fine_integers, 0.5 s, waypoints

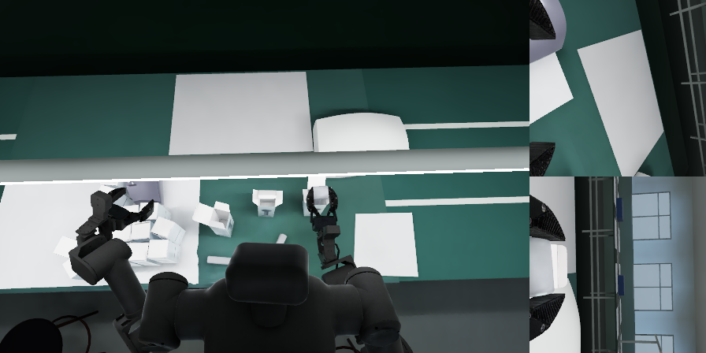R 403 -216 256, 100 0 0, 0 -100 -2, 60. L 377 433 336, 75 -33 -57, -41 -91 -1, 105. Camera 31 6 1362, 36 -1 -93, -3 -100 0
40269,-21648,25583,-22066,310,-22157,5970,37729,43295,33639,25745,-5565,13401,10520

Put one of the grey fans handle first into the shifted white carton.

40323,-21487,21599,-22134,354,-22088,4438,37728,43295,33639,25745,-5565,13401,10520
